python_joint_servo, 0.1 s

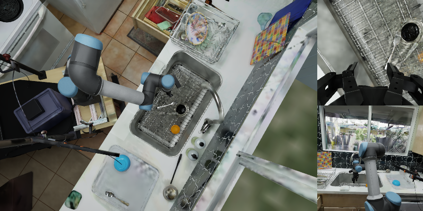R joints -206 -59 104 -135 -90 -41, 591 -144 264, 0 0 -100, 24 -97 0, 51. Camera 474 -352 1576, 3 9 -100, 96 -26 0
arm.servo_j([-3.604, -1.037, 1.824, -2.356, -1.568, -0.708])
arm.gripper.move(0.051)

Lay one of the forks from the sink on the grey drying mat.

arm.servo_j([-3.668, -0.913, 1.794, -2.450, -1.572, -0.659])
arm.gripper.move(0.028)
